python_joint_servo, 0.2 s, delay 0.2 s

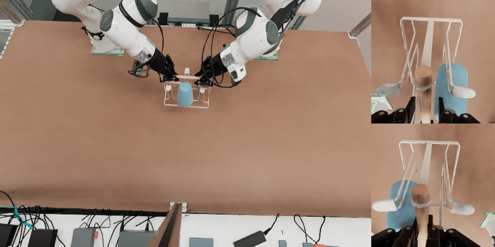R joints 40 3 5 -123 43 146 104, 422 -30 306, 3 58 -82, -100 5 0, 16. L joints -16 1 -23 -123 -45 138 -96, 429 65 308, -3 -57 -82, 100 -5 -1, 38. Camera 893 18 1030, -33 0 -94, -3 100 1
right.servo_j([0.695, 0.049, 0.090, -2.152, 0.754, 2.553, 1.821])
right.gripper.move(0.016)
left.servo_j([-0.281, 0.026, -0.398, -2.151, -0.793, 2.403, -1.683])
left.gripper.move(0.038)

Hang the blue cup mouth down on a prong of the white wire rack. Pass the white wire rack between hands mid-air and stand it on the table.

right.servo_j([0.691, 0.059, 0.087, -2.142, 0.758, 2.539, 1.801])
right.gripper.move(0.000)
left.servo_j([-0.237, -0.102, -0.320, -2.170, -0.852, 2.242, -1.608])
left.gripper.move(0.043)
